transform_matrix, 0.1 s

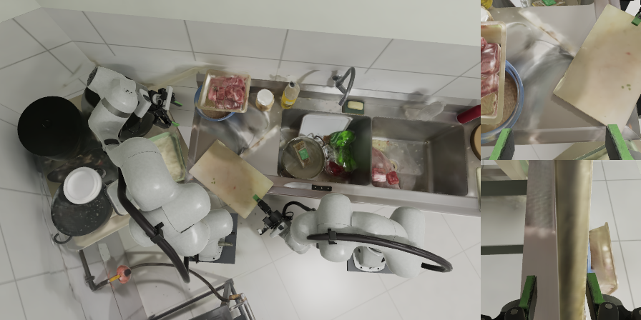R 159 164 0, 68 73 2, -3 0 100, 46. L 428 497 376, -3 -63 -77, -100 4 1, 80. Camera 17 229 1473, 22 1 -98, 6 -100 0
right matrix: -0.734 -0.028 0.679 0.159 0.679 0.001 0.734 0.164 -0.021 1.000 0.018 0.000; gripper: 0.046
left matrix: -0.026 -0.999 -0.029 0.428 -0.773 0.039 -0.633 0.497 0.634 0.006 -0.774 0.376; gripper: 0.080

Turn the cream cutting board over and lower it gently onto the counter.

right matrix: -0.752 -0.002 0.659 0.162 0.659 -0.001 0.752 0.161 -0.001 1.000 0.002 0.005
left matrix: -0.027 -0.999 -0.032 0.429 -0.777 0.041 -0.629 0.500 0.630 0.008 -0.777 0.375
